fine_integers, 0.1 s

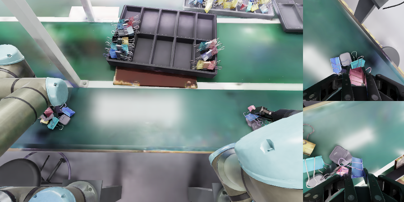R 360 -436 71, 48 21 -85, 30 87 39, 31. L 339 467 93, -18 8 -98, -70 68 19, 31. Camera 81 18 777, 43 1 -90, 2 -100 0
35987,-43570,7139,5436,25976,4405,3082,33899,46733,9286,11764,-27560,-2222,3069

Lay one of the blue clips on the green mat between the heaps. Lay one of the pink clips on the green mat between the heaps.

36037,-43684,8691,5438,25966,4388,0,33989,46711,10863,11760,-27595,-2221,33
